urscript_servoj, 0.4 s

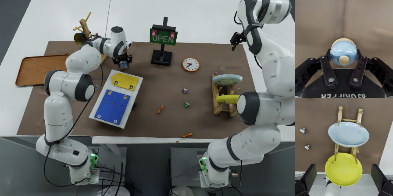R joints -2 2 -7 -84 -1 78 -10, 513 -494 370, -16 1 -99, 3 -100 -1, 88. L joints -22 33 -5 -90 3 123 -31, 654 192 29, -1 1 -100, 15 -99 -1, 62. Camera -168 -4 1145, 44 1 -90, 2 -100 0
servoj([-0.0416, 0.0356, -0.1269, -1.4641, -0.0107, 1.3529, -0.1671]) # right
rq_move(0) # right
servoj([-0.3914, 0.5739, -0.0830, -1.5735, 0.0532, 2.1533, -0.5376]) # left
rq_move(76) # left

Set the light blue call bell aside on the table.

servoj([-0.3834, 0.5944, -0.0896, -1.5730, 0.0539, 2.1855, -0.5056]) # left
rq_move(193) # left
